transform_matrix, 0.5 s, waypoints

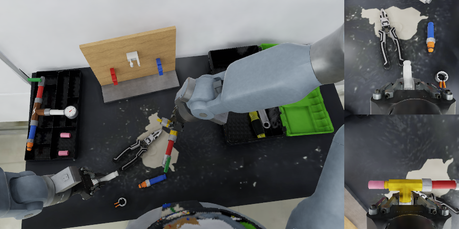R 379 -12 100, 11 29 -95, -93 38 1, 24. L 229 223 57, 16 -40 -90, -94 -33 -2, 18. Camera 111 15 940, 34 -4 -94, -12 -99 0
right matrix: -0.361 -0.925 0.113 0.379 -0.879 0.379 0.290 -0.012 -0.311 0.005 -0.950 0.100; gripper: 0.024
left matrix: 0.292 -0.942 0.163 0.229 -0.853 -0.334 -0.402 0.223 0.433 -0.022 -0.901 0.057; gripper: 0.018

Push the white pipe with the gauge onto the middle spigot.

right matrix: -0.361 -0.926 0.114 0.379 -0.879 0.379 0.290 -0.012 -0.312 0.005 -0.950 0.100; gripper: 0.000
left matrix: -0.224 -0.975 0.002 0.372 -0.959 0.220 -0.181 0.111 0.176 -0.042 -0.983 0.121; gripper: 0.000
